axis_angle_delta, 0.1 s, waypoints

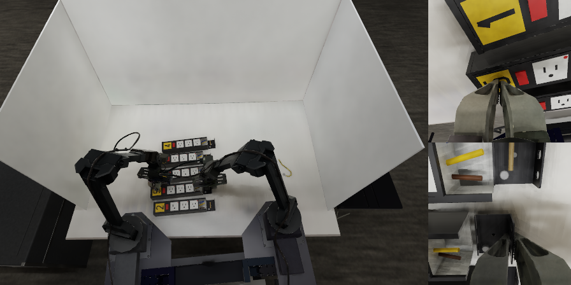R 198 -31 21, -1 -2 -100, 0 -100 2, 1. L 204 215 57, -32 11 -94, -33 -94 0, 0. Camera -155 -35 1071, 49 -3 -87, -10 -99 -2

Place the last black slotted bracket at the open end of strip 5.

right position: 0.1 0.3 -0.2; rotation: 0.60 -0.32 0.74 0.3; gripper: 1.4
left position: 0.1 0.0 -0.3; rotation: -0.07 -0.12 0.99 0.2
